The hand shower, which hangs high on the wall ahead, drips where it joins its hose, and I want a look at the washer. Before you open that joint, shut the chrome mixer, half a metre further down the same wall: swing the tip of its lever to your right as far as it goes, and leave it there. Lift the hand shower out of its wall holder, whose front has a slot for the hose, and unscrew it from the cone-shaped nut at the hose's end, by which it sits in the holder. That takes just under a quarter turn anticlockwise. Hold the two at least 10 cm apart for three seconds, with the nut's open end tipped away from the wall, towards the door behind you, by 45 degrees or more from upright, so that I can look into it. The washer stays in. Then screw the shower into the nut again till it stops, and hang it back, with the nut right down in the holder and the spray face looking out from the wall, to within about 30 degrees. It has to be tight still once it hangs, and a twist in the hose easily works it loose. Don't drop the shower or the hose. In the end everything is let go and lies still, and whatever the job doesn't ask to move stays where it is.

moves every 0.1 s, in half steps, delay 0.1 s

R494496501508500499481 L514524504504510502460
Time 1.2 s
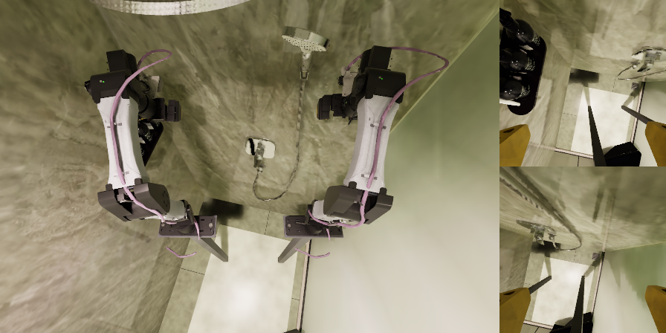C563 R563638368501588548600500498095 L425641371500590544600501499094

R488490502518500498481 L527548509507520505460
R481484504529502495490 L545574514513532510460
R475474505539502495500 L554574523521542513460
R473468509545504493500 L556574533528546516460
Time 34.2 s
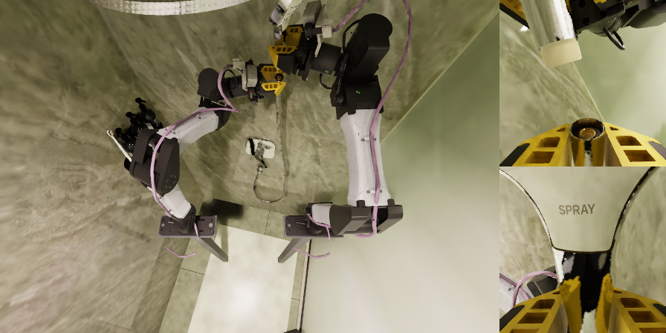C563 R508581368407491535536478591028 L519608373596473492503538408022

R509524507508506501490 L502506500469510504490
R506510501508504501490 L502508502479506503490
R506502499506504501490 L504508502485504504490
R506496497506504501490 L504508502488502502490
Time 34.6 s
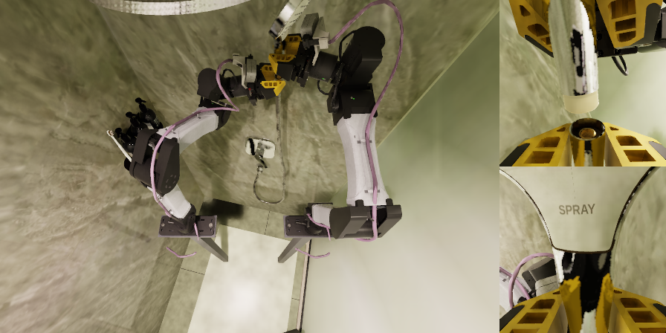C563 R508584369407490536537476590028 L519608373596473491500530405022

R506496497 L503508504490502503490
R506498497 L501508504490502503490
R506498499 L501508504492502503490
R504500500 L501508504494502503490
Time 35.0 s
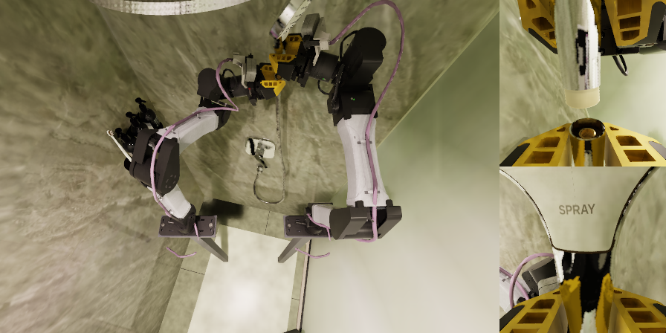C563 R509584369407490536537475589028 L519608373596473491499527404022

L501508504
R501502504 L502506502
R501502504 L502506500
R501500504 L502506500
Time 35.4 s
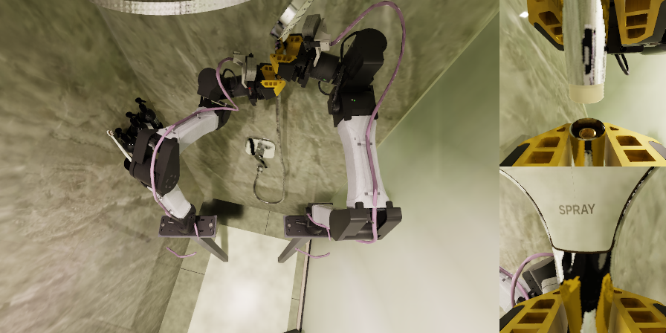C563 R509584369407489536538474589028 L519608373596473492499525403022

L502504500
L502504500
L502504500
hold
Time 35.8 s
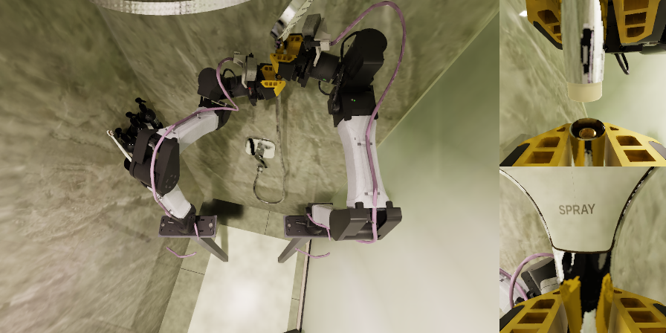C563 R509583369408489537538474589028 L519608373596474492498525403022

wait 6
R500506500
R500512500
R500518502
R502518502
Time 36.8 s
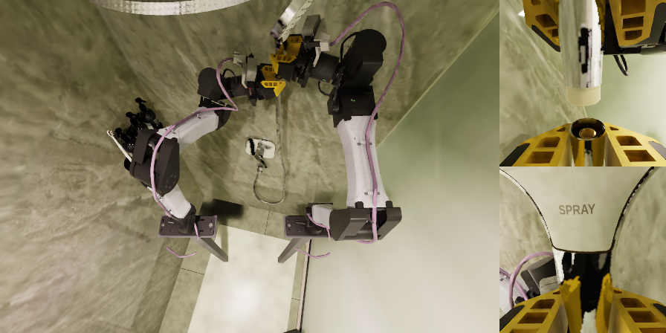C563 R509585369408490537539475589028 L519608373596474491498525403022

R502516500
R502516498
R500510496
R500510498
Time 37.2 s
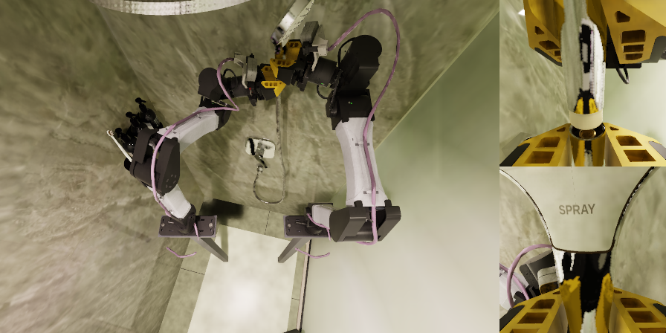C563 R509589370408490537539476589028 L520609374596474491498524403022

R500510500502498500490 L498496500
R500514500 L498496500
R500514500500498500490
R500516502 L498496498
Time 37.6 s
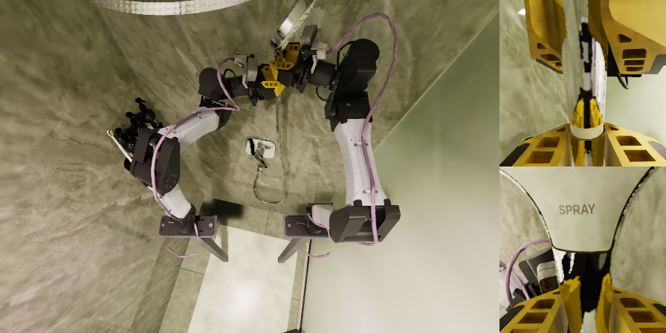C563 R509590371408490537539476589028 L520609374596474491498524403022

R500516502 L498496498
R500514502 L498496498
R500514504494498499490 L498496498
R500516504492498499490 L498496498
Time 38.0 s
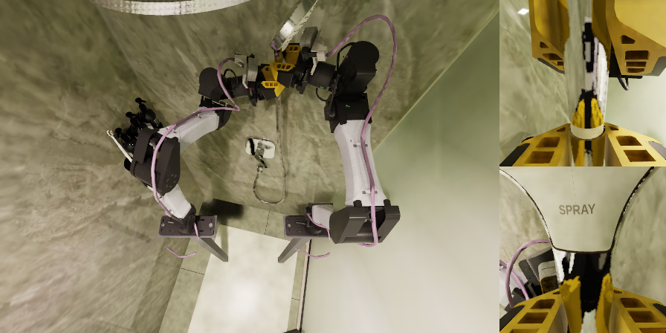C563 R509590371408489537539474588028 L520609374596474491498524403022

R500514504494498499490 L498496498
R500514504494498499490 L498496498
R500514504494498499490 L498496498
R500514504494498499490 L498496498
R500514504494498499490 L498496498
R500514504494498499490 L498496498
R500512504494498499490 L498494498
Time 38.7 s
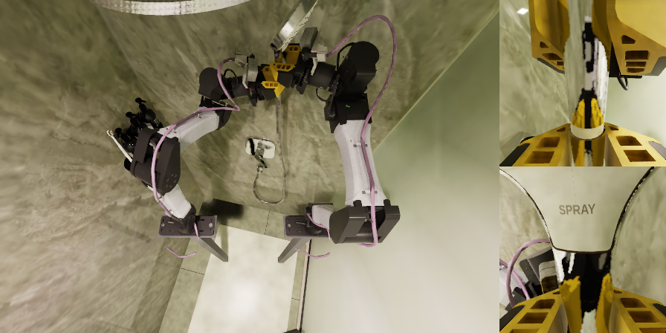C563 R509590370408489537538474589028 L520609374596475491497524403022

R500512504494498499490 L498494498
R500512504494500499490 L498494498
R499510506494500499490 L498494500
R500510504 L498494500
R500508504 L498494500
R500508504 L498494500
R499514508494502501490 L498494500
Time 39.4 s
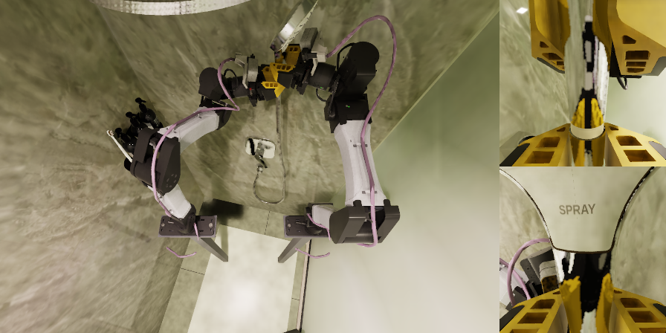C563 R509591370408489537538474589028 L520609374596475491497524403022

R499520510492506501490 L498494500
R500520514493522505490 L498494500
R500516516495536509490 L496490500
R504512519495550511490 L496488500502496496490
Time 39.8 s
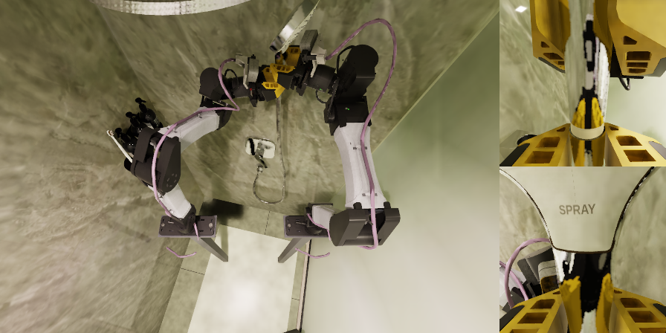C563 R510591371411487544546473585028 L520610374596475490496524403022

R505512523494554513490 L496488500502496496490
R505510523494554513490 L496490500
R507510523496556514490 L496490500
R507512523494556513490 L498492500
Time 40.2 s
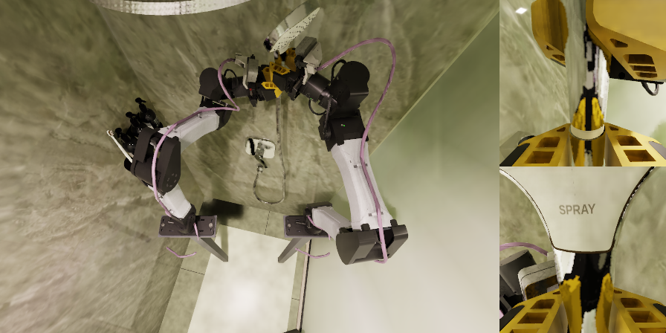C563 R510591372427480565568475569028 L520610374596475490497525403022

R510510519496556514490 L498494498
R512504516496556514490 L500494498
R513500512498556514490
R517498512498556516490
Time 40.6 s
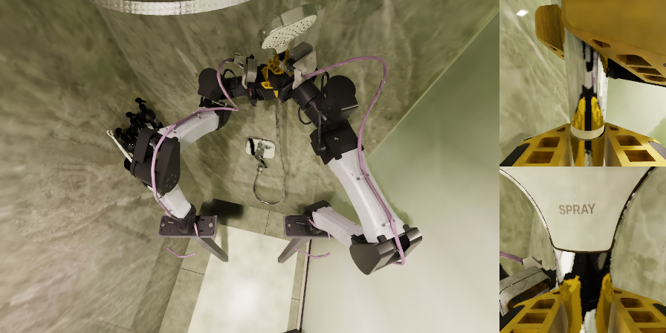C563 R511590372448474581586479547028 L519609373596474491498526403022

R519498510500558516490
R521496509500558516490 L501504504
R521494507502558516490 L501504504
R524492505502560518490 L501504504
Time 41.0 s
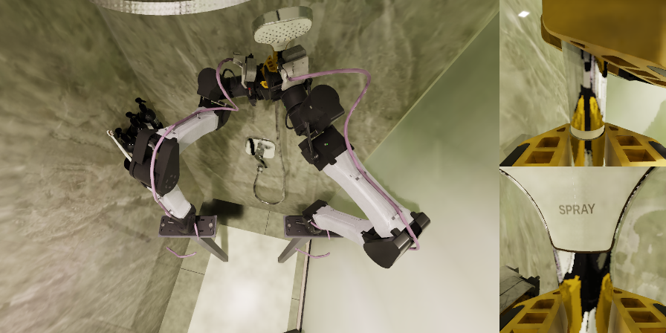C563 R512589373473470592596485523028 L519608373596474492499526403022

R524492501504560519490 L501504504
R524490499506560519490 L502504502
R525492497505558521490 L502504500
R525490493505552521490 L500504498
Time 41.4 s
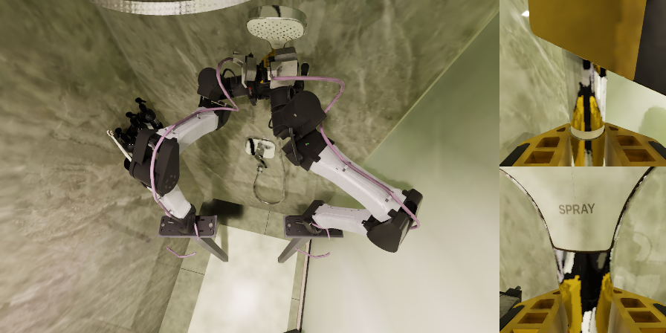C563 R513589374501467595599490495028 L519608374596473494501525403022

R526490489506546519490 L501504494
R526488487506538519490 L503504492502506502490
R526486485506534517490 L503504492502506502490
R522488487504524515490 L503504492502506502490
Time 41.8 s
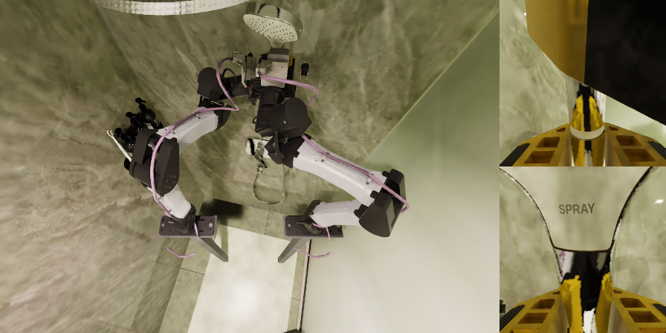C563 R514589374521465591597496477028 L519608375596473494501524403022

R518490488502516512490 L503504492502506502490
R513494492499510508490 L503504492
R511492491499506508490 L503504492
R511492493499506508490 L503504494
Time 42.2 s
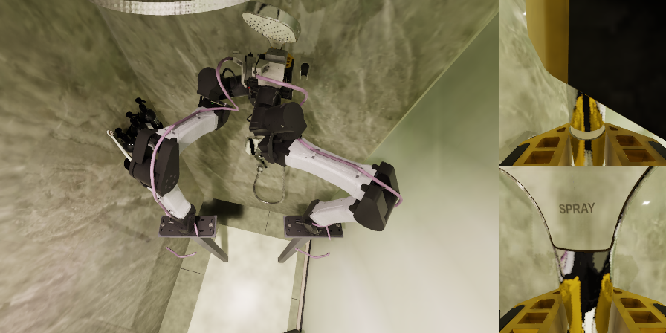C563 R514589374525465590596497472028 L519608375596473494501524403022

R511492493501506508490 L503504494
R511492493501504508490 L502504496
R509492495501502506490
R506492497501502506490
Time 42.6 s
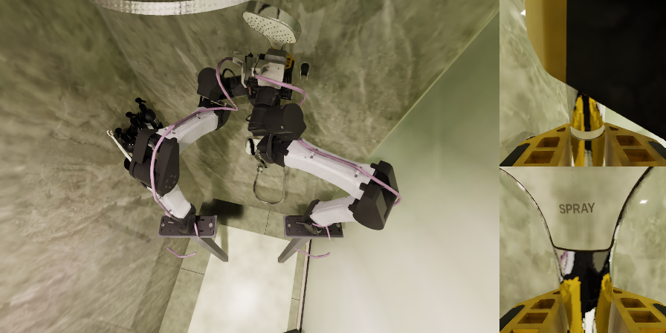C563 R515589374527466590595498470028 L519608374596474492499524403022

R506490497
R504492497
R502492498
R502494498
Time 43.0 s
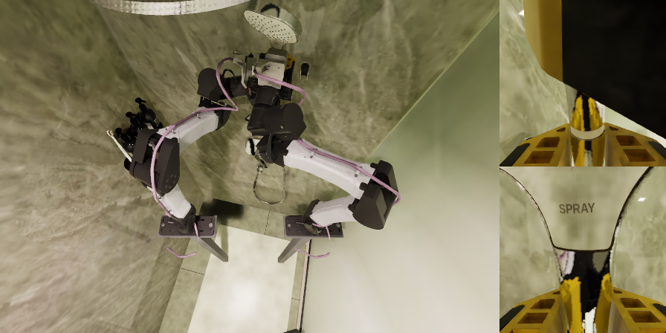C563 R515589374528467590595498469028 L519608374596474491498524403022

R502494498
R502494498
R502494498
R502494498
R502494498
R502494498
R502496498
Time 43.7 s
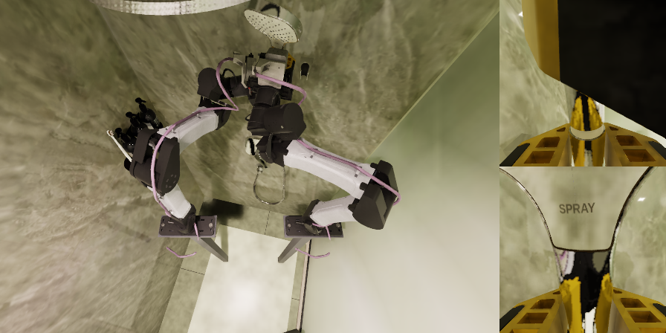C563 R515589374528467590595499469028 L519608374596474491498526403022

R502496498
R502496498
R502496498
R500496498
R500496498
R502496498502504502490
R502496498503508504490
R502496498501508504490
R502496498502506502490 L500504502
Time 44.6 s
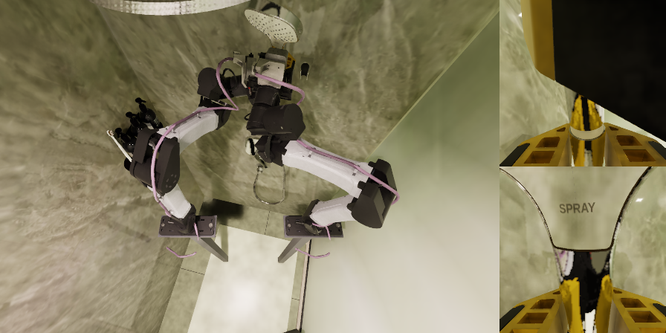C563 R515588374531466589594500467028 L519608374596474491498526403022

R502498496
R502498496
R502498496
R502498496
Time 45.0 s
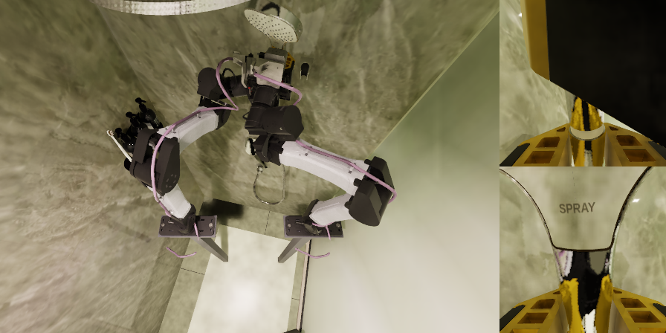C563 R515589374532466589594500466028 L519608374596474491498526403022

R502498498
R502498498
hold
hold
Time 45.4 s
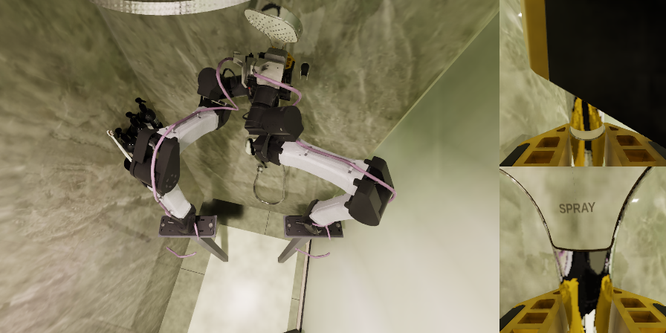C563 R515589373533466588594500466028 L519608373596474491498526403022

hold
L500502502
hold
hold
L500502502
hold
L500502502
L500502502
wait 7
R500498498500504502490
R502498498501508504490
R502498498502508502490
R504496499502506502490
hold
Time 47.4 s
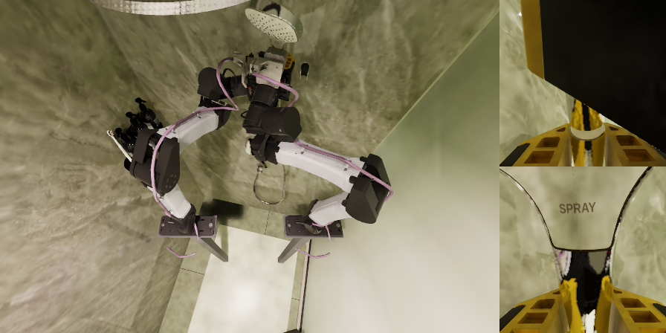C563 R515588373536467587593502463028 L519608373596474491498525403022

hold
L500504502
L500504504
L501506504
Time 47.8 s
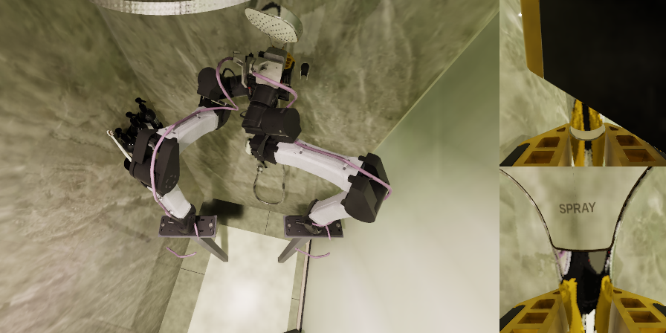C563 R515588373536467587593502462028 L519608373596474491498525403022

L502504502
L502504502
L502504502
L500504502
L502504502
L500504502
L502504502
L502504502
L502504502
L500504502
L500504502
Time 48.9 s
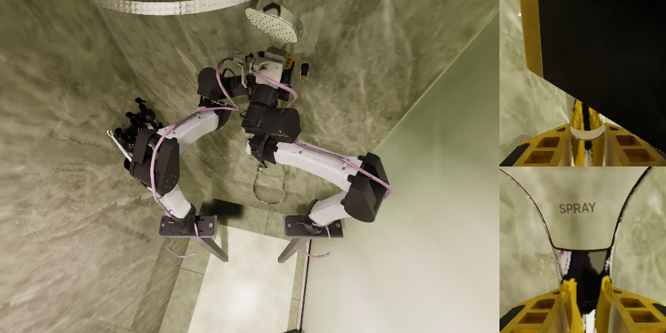C563 R515588373536467587592502462028 L519608373596473491498525403022

L500504502
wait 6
L502502500500500500521
L502504500500500500521
L502504500500500502518
L503506494498506504500
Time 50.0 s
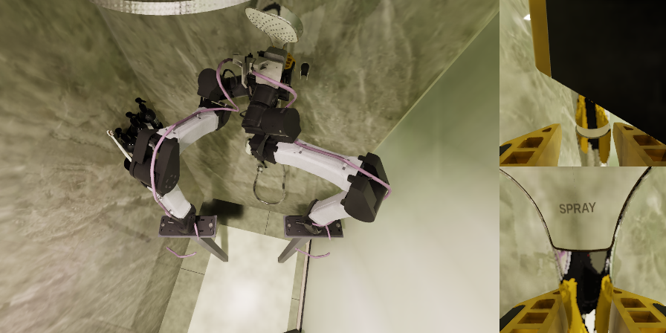C563 R516588373537468587592501461028 L519608375596472494503527404042

L503506492495508505500
L501506492495508505500
L472514497495504507505
L442522499495500507505
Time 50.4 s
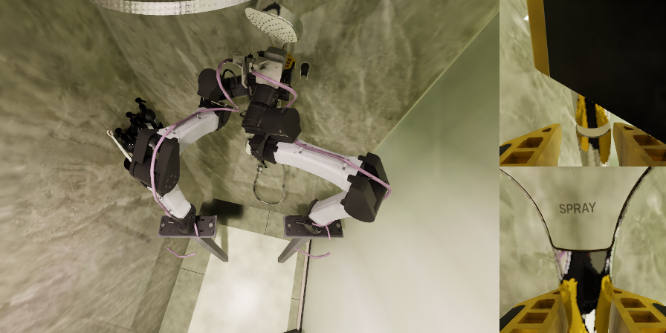C563 R516588373537468587592501461028 L519608374596473493501527404044

R509496507502496498490 L407530505496486514500
R518494514 L385520500500476516500
R532488522500492496490 L397506489506474517500
R537484523500488496490 L415504489508476517500
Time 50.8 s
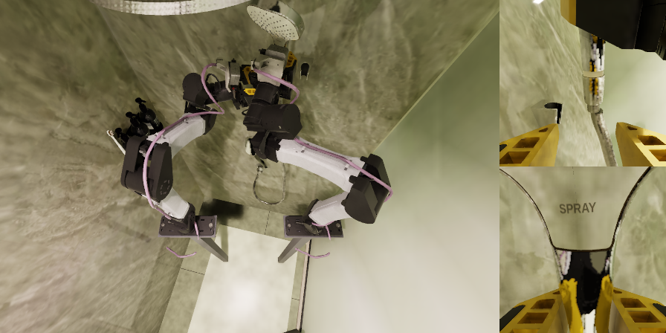C563 R519588376538468587592500460028 L502613377598480506511523403046

R537484527499484496490 L454514494502486512500
R533488530499482496490 L479522503497494510500
R526488533499480496490 L496522503495500505500
R526486531499480496490 L498512502
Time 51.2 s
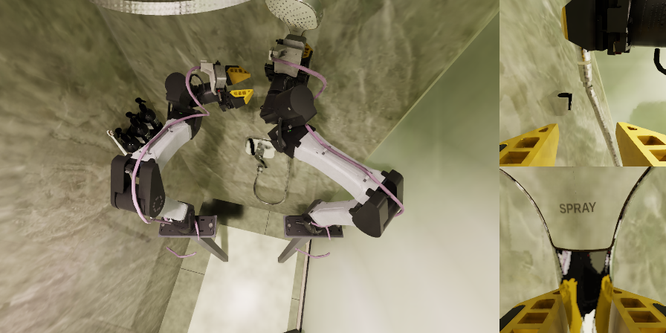C563 R527587381534469589592495462028 L497614376598484512516525405046

R525484523500482500490 L496508500
R525480513502484502490 L496508500
R516476500505488507490 L496506500
R511474489509492509490
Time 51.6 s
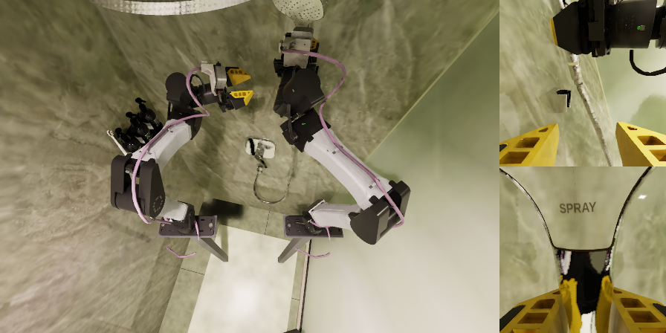C563 R530588387526473593595488470028 L497615376598485512515525404046

R510472483511496511490
R517468480512500514490
R523466477514504514490
R525462475516506514490
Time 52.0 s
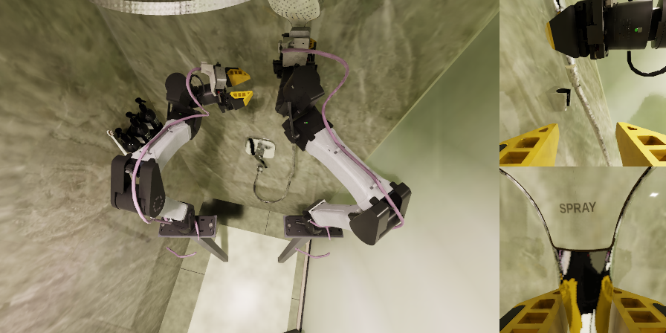C563 R528589388522475594596487474028 L497615376598485512515525404046

R525464477514506514490
R523468481514506514490
R518474486511506511490
R511484491507504507490
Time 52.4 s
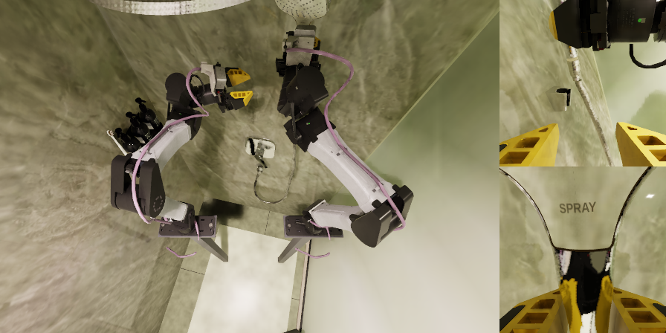C563 R531586385525471593596492472028 L497615376598485512515525404046

R506492497503502504490
hold
hold
hold
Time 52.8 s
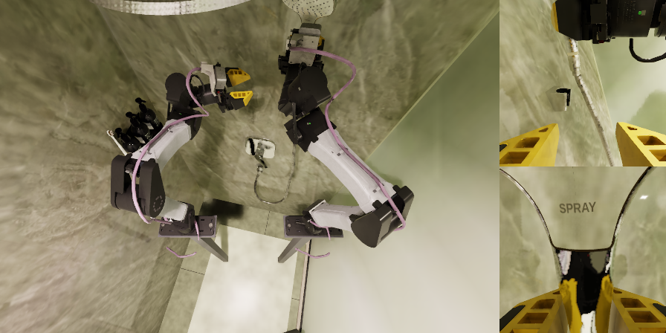C563 R532584385527470592595495470028 L497615376598485512515525404046

R503502521
R509500541
R508518551
R491542557497494494490
R477564552493490493490
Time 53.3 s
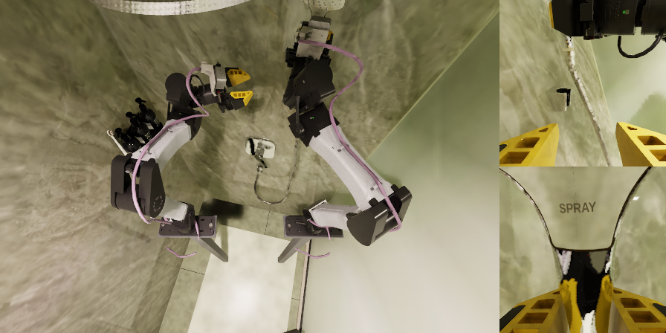C563 R537583388532468589594498466028 L497615376598485512515525404046

R472576547493490493490
R475580541491490493490
R479576538493492493490
R482566532493492493490
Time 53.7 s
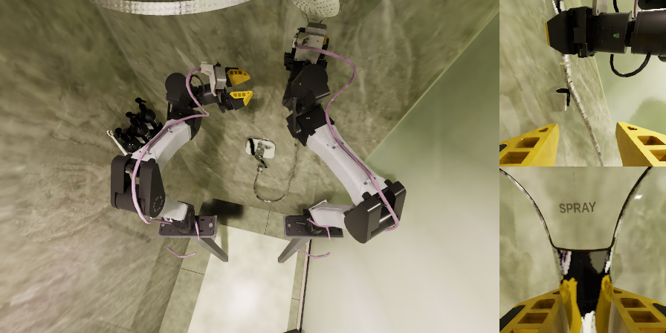C563 R537589392530468590595498468028 L497615376598485512515525404046

R480560528495494495490
R488552533493496493490
R495550538491496493490
R491548543489496493490
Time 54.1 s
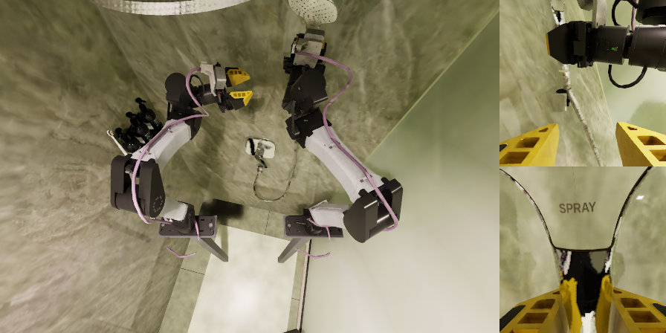C563 R536591393528466590595499470028 L497615376598485512515525405046

R486548547487498492490
R482552530487500492490
R482550512489498493490
R484544496491498495490
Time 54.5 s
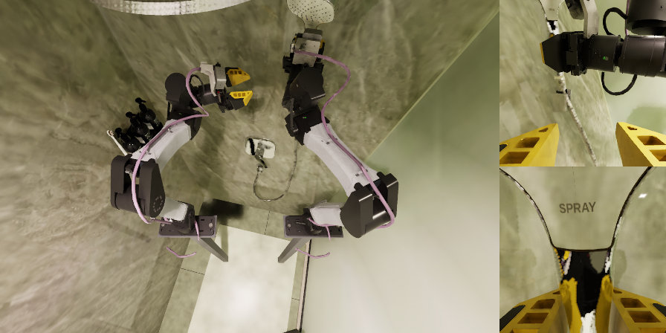C563 R536594396528467590595498470028 L497615376598485512515525405046

R491542495491500495490
R491540493493500495490
R495538491493500495490
R496536501493500495490
